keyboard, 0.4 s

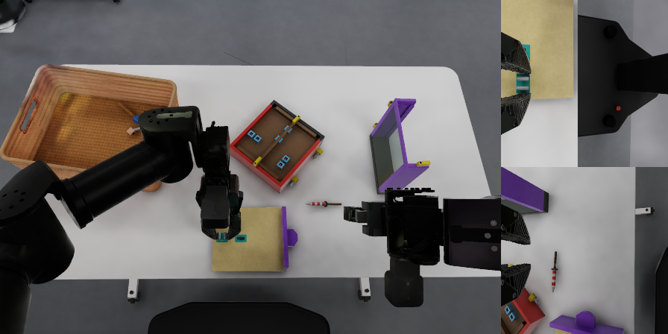R 240 715 203, 0 94 34, -100 0 -2, 25. L -49 824 175, 0 89 -45, -100 0 0, 25. Camera 872, 2 92 39, 100 -2 0

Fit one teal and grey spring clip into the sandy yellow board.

L> d1 f10 w1 x25
